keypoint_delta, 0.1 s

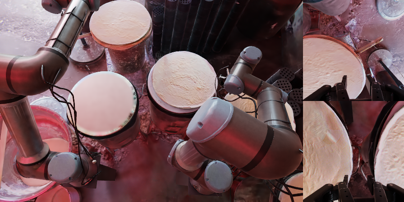R 416 917 453, 5 100 0, -86 5 51, 44. L -360 769 852, 6 96 29, -97 -1 23, 44. Camera 1775, 1 92 39, 100 -1 0

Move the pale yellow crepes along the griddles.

R505517460494501494496500497 L500500500496500501504500499
